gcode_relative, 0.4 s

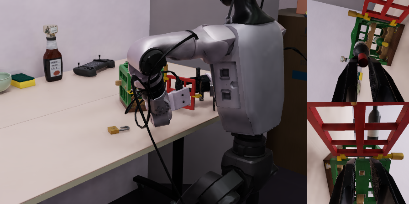R 239 -33 77, 35 94 -2, 0 2 100, 19. L 202 129 109, 73 -68 4, -10 -16 -98, 12. Camera -585 954 466, 66 -68 -32, -72 -69 0

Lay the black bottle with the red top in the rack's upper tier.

T1 G91 G1 X0.0 Y0.0 Z0.0 A0.0 B0.0 C0.0 S18.5
T2 G91 G1 X2.0 Y-7.3 Z-4.1 A0.1 B-0.2 C-0.2 S0.0
